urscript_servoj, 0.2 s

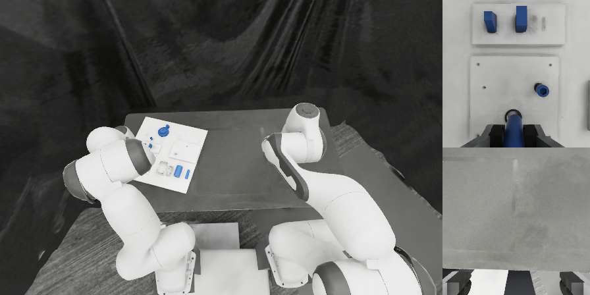R joints 1 -39 0 -158 1 120 46, 334 -243 316, 2 1 -100, -1 -100 -1, 78. L joints 21 23 1 -137 2 159 83, 463 433 61, -1 2 -100, -32 -95 -1, 15. Camera -95 38 1197, 47 -3 -88, -7 -100 -1
servoj([0.0128, -0.6742, 0.0029, -2.7513, 0.0173, 2.0932, 0.8015]) # right
rq_move(0) # right
servoj([0.3688, 0.3982, 0.0136, -2.3857, 0.0370, 2.7785, 1.4546]) # left
rq_move(204) # left

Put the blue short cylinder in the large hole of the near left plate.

servoj([0.4045, 0.4201, -0.0098, -2.3864, 0.0144, 2.8001, 1.5011]) # left
rq_move(255) # left
